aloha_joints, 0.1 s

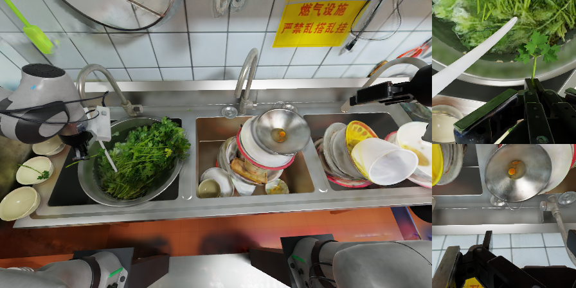R joints -1 -64 -8 -159 -4 127 -5, 353 -404 634, 51 2 -86, -1 100 1, 88. L joints -11 -10 15 -152 27 132 -124, 372 440 355, -14 27 -95, -95 -31 5, 5. Camera 74 -3 937, 50 -6 -87, -6 -100 3
[-0.187, -0.167, 0.262, -2.651, 0.466, 2.303, -2.161, 0.06, -0.015, -1.115, -0.131, -2.774, -0.065, 2.208, -0.081, 1.00]

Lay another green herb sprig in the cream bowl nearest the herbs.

[-0.172, -0.191, 0.273, -2.672, 0.481, 2.304, -2.146, 0.05, -0.015, -1.115, -0.131, -2.774, -0.065, 2.208, -0.081, 1.00]
